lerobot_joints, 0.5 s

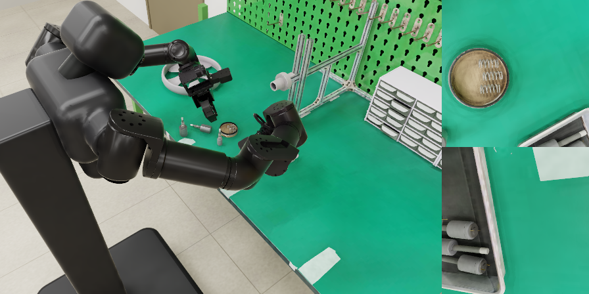R joints -65 -29 79 -59 53 -43 33, 574 -104 84, 29 35 -89, 5 93 38, 21. L joints -46 35 -49 -89 93 71 43, 496 150 85, 34 -16 -92, -41 -91 1, 11. Camera -158 -785 1059, 42 57 -71, 81 -59 0
{"right_j1.pos": -64.9, "right_j2.pos": -29.1, "right_j3.pos": 78.7, "right_j4.pos": -59.4, "right_j5.pos": 53.1, "right_j6.pos": -43.0, "right_j7.pos": 33.2, "right_grip.pos": 19, "left_j1.pos": -45.5, "left_j2.pos": 34.8, "left_j3.pos": -49.2, "left_j4.pos": -88.8, "left_j5.pos": 93.5, "left_j6.pos": 71.0, "left_j7.pos": 43.3, "left_grip.pos": 11}

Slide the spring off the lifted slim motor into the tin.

{"right_j1.pos": -63.7, "right_j2.pos": -24.9, "right_j3.pos": 80.4, "right_j4.pos": -52.7, "right_j5.pos": 56.4, "right_j6.pos": -41.8, "right_j7.pos": 28.6, "right_grip.pos": 0, "left_j1.pos": -51.1, "left_j2.pos": 27.8, "left_j3.pos": -53.8, "left_j4.pos": -76.5, "left_j5.pos": 82.4, "left_j6.pos": 68.9, "left_j7.pos": 31.9, "left_grip.pos": 0}
